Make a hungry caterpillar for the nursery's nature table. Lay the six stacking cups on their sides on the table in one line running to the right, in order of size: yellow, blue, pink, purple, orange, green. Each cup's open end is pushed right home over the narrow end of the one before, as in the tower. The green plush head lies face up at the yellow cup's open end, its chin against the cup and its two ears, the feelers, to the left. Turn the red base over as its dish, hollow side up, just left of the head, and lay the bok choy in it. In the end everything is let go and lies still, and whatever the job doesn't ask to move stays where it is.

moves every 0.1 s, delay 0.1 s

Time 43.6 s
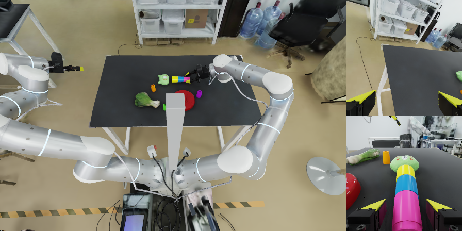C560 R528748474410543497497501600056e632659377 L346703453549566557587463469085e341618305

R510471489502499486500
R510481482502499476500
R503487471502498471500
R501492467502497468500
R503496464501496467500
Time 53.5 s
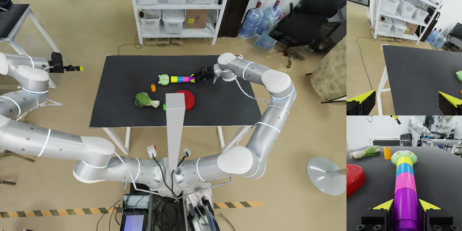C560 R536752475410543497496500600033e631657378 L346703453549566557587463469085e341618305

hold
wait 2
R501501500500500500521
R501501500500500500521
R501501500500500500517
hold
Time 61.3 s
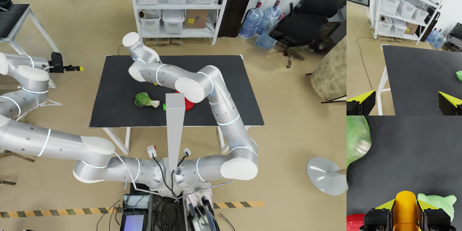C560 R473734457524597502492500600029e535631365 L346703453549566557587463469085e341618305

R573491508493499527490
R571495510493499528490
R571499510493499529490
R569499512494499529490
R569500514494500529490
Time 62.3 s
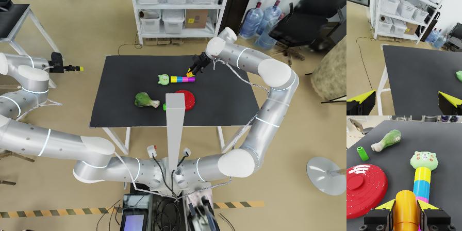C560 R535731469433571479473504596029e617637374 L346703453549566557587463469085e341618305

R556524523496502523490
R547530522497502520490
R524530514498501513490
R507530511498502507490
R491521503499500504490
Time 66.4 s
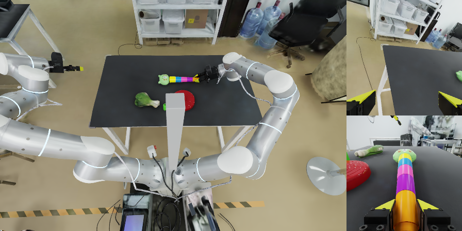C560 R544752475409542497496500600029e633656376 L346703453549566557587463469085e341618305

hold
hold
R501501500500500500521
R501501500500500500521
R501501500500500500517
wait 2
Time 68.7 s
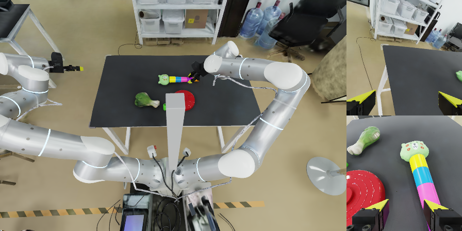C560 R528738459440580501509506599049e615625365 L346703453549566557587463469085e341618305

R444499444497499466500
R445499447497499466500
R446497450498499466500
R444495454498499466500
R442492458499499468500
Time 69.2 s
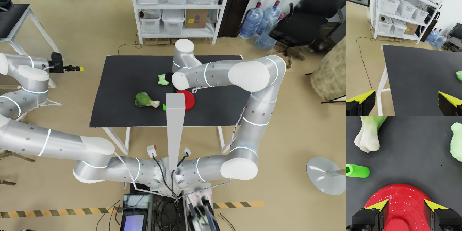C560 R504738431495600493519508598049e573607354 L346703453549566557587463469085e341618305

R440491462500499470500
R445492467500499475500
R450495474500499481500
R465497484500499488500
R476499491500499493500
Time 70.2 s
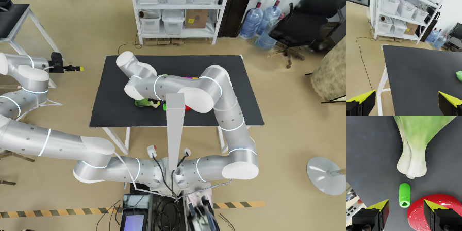C560 R480734412544589489523500597049e531615344 L346703453549566557587463469085e341618305

hold
R502505498
R505510497
R510518496
R513523496
R516526497
R517527497
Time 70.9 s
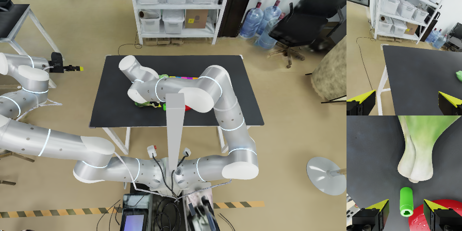C560 R482741411543590490523500597049e531615345 L346703453549566557587463469085e341618305

R516523498
R515520498
R511513499
R508509499
R504504501
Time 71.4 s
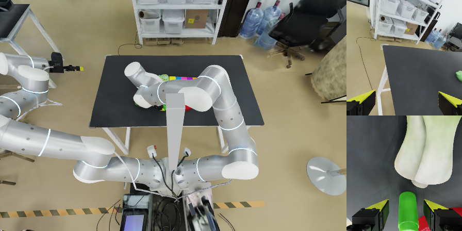C560 R487750409544589489523501597049e530616346 L346703453549566557587463469085e341618305

R503502502
R502501502
R502501502
R502500502
hold
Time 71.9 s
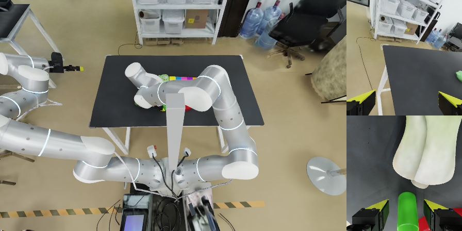C560 R487751409544589489523501597049e530616346 L346703453549566557587463469085e341618305

hold
hold
hold
R500500500500500500460
R500500500500500500460
R500500500500500500465
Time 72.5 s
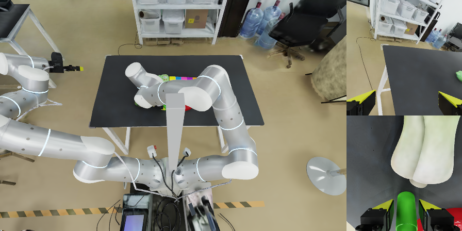C560 R488751410544589489523500597030e530617346 L346703453549566557587463469085e341618305

R500500500500500500475
R500500500500500500475
R500500500500500500475
R500493500
R500485500
R503472504501499503490
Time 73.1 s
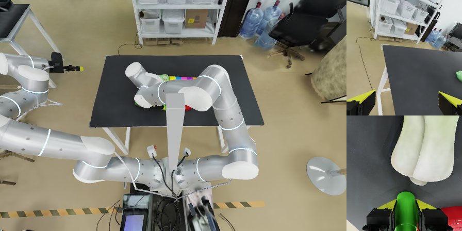C560 R488750409545589489523501597025e532615346 L346703453549566557587463469085e341618305

R505463508501498506490
R522470521500497515490
R537482533500495522490
R557493537498497525490
R563500537497497526490
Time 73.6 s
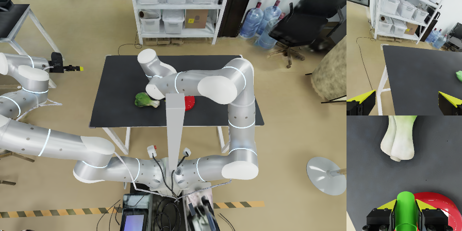C560 R495738420522597493512504599025e553607348 L346703453549566557587463469085e341618305

R563502538497497527490
R561502538497497528490
R560501539496498528490
R557500541497498528490
R554497545498498529490
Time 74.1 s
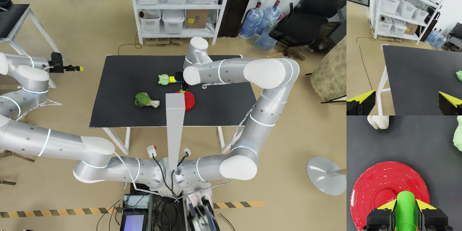C560 R522739439477596488494511599025e596612359 L346703453549566557587463469085e341618305

R553496547498498529490
R554496550498498529490
R555497552499498529490
R556499555499498529490
R557503555499498528490
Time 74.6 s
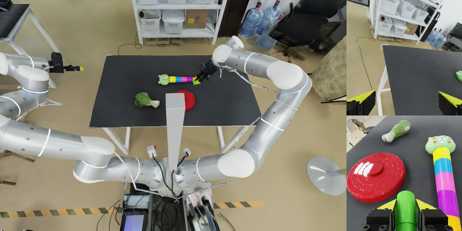C560 R546738458435572477475509597025e623633368 L346703453549566557587463469085e341618305

R551510553500500524490
R545515549500500521490
R524521534500500514490
R508526525500502508490
R493521509500500504490
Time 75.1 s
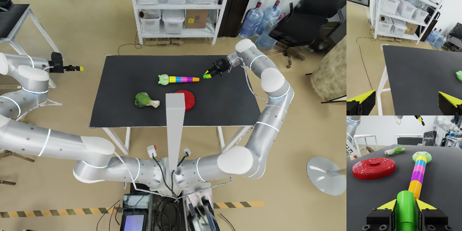C560 R565744476415545472469501595025e628661381 L346703453549566557587463469085e341618305

R488518504
R490510501
R493506500
R496502500
R497500500
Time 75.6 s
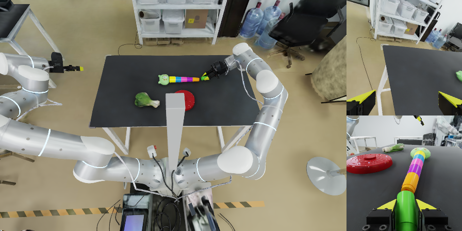C560 R562751478414543472469500595025e626667384 L346703453549566557587463469085e341618305

R497499501
R498499501
R498498501
R499498500
hold
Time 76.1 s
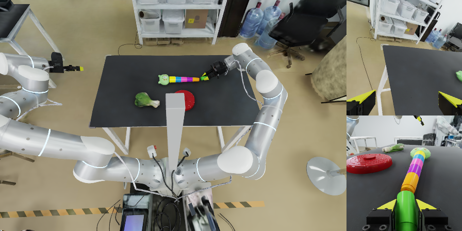C560 R562751478414543472469500595025e626667384 L346703453549566557587463469085e341618305

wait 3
R497503500
R494506500
R491507499
R489506498
R490503498
R491501498
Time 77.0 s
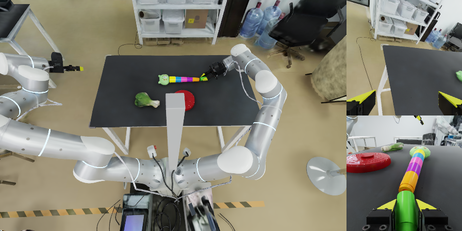C560 R560752478414543473470500595025e626667384 L346703453549566557587463469085e341618305

R492501496
R493501494
R495501494
R496501496
R497501497499505500490
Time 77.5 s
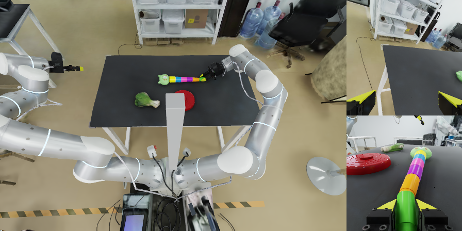C560 R557752476414543473469500595025e626666384 L346703453549566557587463469085e341618305

R497501498499510500490
R499501494499512500490
R499501493499513500490
R498501491499512500490
R496500490499510500490
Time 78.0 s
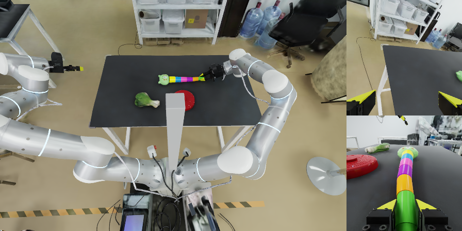C560 R556753478410543491490499599025e632659378 L346703453549566557587463469085e341618305

R495500491498505500490
R494501493
R495501499
R496501500
R497501499
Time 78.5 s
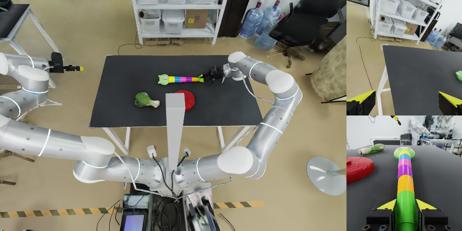C560 R554752476410543497497500600025e634655375 L346703453549566557587463469085e341618305

R498501499
hold
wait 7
R500500500500500500521
R500500500500500500521
R500500500500500500517
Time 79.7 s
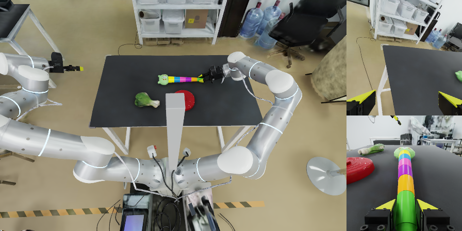C560 R553752476410543497497500600035e633655375 L346703453549566557587463469085e341618305

hold
hold
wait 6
R502494500 L509502499498499500500
R504488500 L519504499497498501500
R509474496499501500517 L543508499495497502500
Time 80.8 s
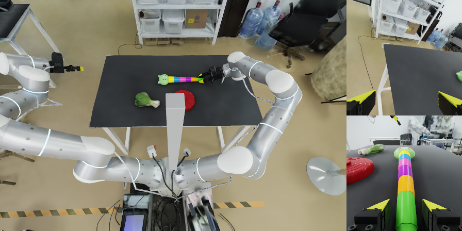C560 R553752476410543497497501600045e634654374 L347703453547567557588462472085e341618305

R513465492497502500517 L562512498493496503500
R515469471488506501509 L576514497492498503500
R516479452479510501500 L577516496492498503500
R517489437474512501500 L574515497492497503500
R517491432473513502500 L574515498492497503500
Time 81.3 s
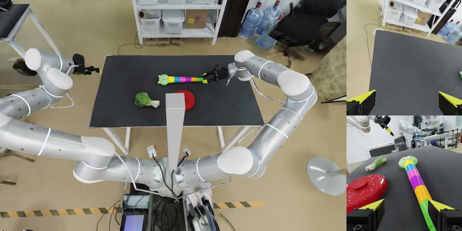C560 R559740463409541497509525596061e641644363 L376710452536578551593465488085e340620310

R516491430473513502500 L572513500493497504500
R517491430472513502500 L571511502493497504500
R516490430473513502500 L570510503493497504500
R516490431473513502500 L571509504493497504500
R515490430473513502500 L573509503493497504500
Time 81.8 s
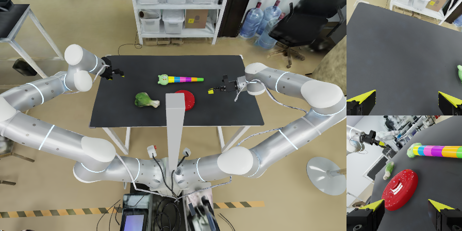C560 R566736431407538500528570565061e651632338 L410719450525588540595470505085e340625325

R515491431473513502500 L574509502493497503500
R515491432474513502500 L575510502493497503500
R515491434475512502500 L574512501493497504500
R513492444479511502500 L575512500492497504500
R511494454484509501500 L576513500492497504500
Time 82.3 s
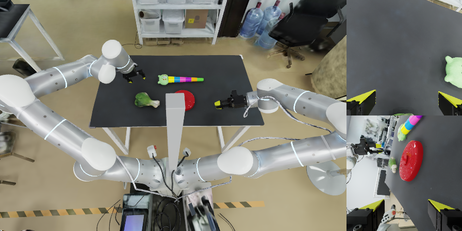C560 R573733399407536503536592514061e656626309 L443726450515595528596479520085e351630348

R507496469490506501500 L576513501492497504500
R505497480494503501500 L576514500492496503500
R502498490497501500500 L576514500492496503500
R502499496 L575515499492496504500
L574515499492495504500
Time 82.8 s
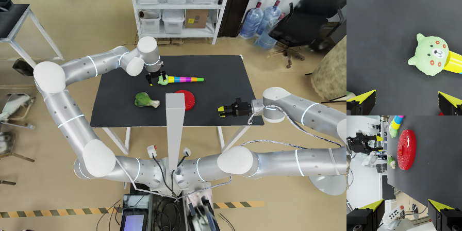C560 R576731388407535505535594497061e656626294 L478733449507599514594489532085e375635371

L572515499492496504500
L561513501493497503500
L551511502495497502500
L533507503497497501500
L521505502498498501500
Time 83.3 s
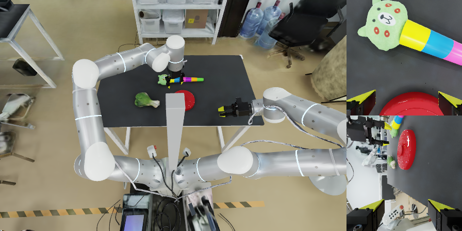C560 R576731388407536505536593498061e656626293 L506739449501600501592499540085e402642383

L509502502
L504501501
hold
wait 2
L500505500
L500510500
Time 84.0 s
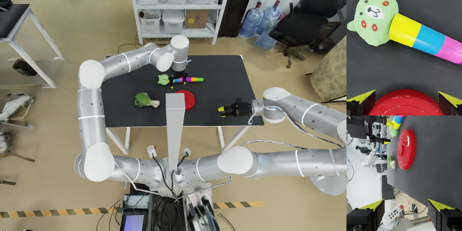C560 R576731388407536505536593498061e656626293 L510740449500600500591500541085e407644384

L499521500
L498530500
L497533497
L498531494
L502519490
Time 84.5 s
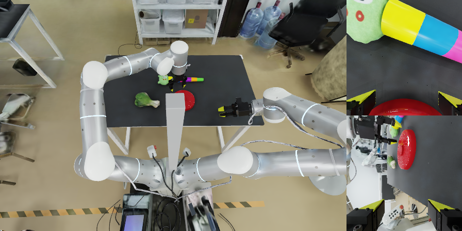C560 R576731388407536505536593498061e656626293 L510749450500600501591499542085e408648386

L504510486
L509503478
L512501471
L514500465
L515500462
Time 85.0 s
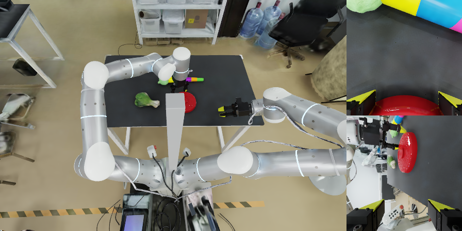C560 R576731388407536505536593498061e656626293 L514753441500600500591500543085e409647386

L515500460
L516500460
L516500460
L515500460
L515501461
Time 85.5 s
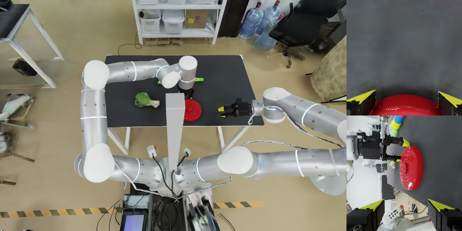C560 R576731388407536505536593498061e656626293 L522753423500600500591500543085e412643384

L515501462
L512501467
L510501471
L507501481
L505500487
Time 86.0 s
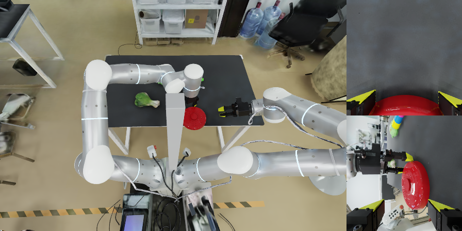C560 R576731388407536505536593498061e656626293 L528753408500600500591500542085e416640382

L503500493
L502500496
L501500498
L501500498
hold
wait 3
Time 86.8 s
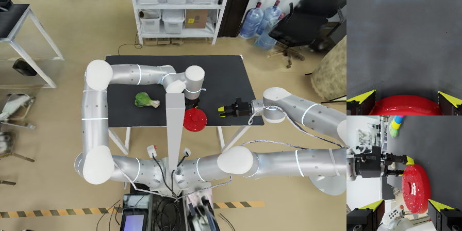C560 R576731388407536505536593498061e656626292 L529753406500600500591500541085e416639381

hold
R496503496501504502500 L499497502
R492505491501507503500 L498495505
R483511478501514506500 L495484512
R477515471502521509500 L492474519
R473520461500522511500 L484462524501496499490
R473521461500522511500 L476458525502492499490
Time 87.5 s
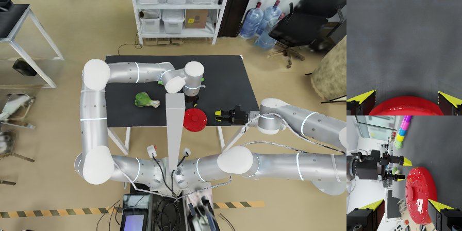C560 R569734381408525530525597497061e656626288 L527747409500600499591501541083e413637380

R476523466499521510500 L457469520502486500495
R478525471498519509500 L443484513501481500500
R482528478497516508500e511507560 L431495509500479501500
R485532483496513507500 L427498509499478501500
R490532486495510505500 L429496508500478501500
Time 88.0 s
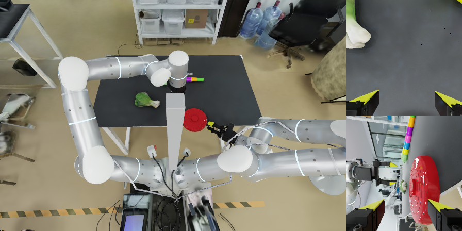C560 R557742370420508559510600500061e658628299 L505736415501600500575499566076e396627371

R493530488495508503500 L430496508500478501500
R495521492496505502500 L431496507500479501500
R497516494496503502500 L432496507500478501500
R499508498 L442497506499482500500
R501505498 L452497505499486500500
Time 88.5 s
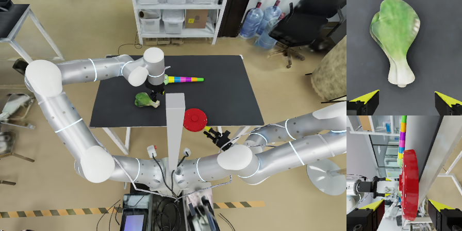C560 R553750366426506567505600496061e662636320 L474734418500600500546500589076e377619358

R502503500 L466499503500490500500
R501502501 L478500502500493500500
R501502501 L488501501500496501500
R501502500e501501496 L494501501
Re501501496 L497501500
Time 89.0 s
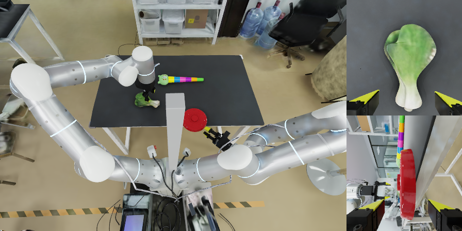C560 R554751366426507567505600495061e662637321 L463733419500600500534500594076e370618352

L498500500
L497500501
L498500501
hold
hold
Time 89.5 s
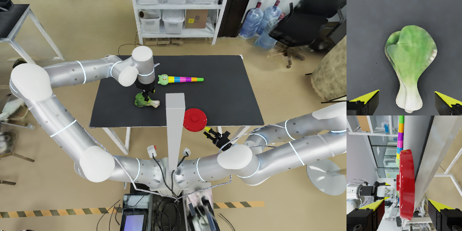C560 R554751366426507567505600495061e663638321 L463733419500600500533500594076e370617352

hold
R498500502 L500506501
R496500505 L500512502500501500500
R492500507 L500523502
R489500508 L500530502
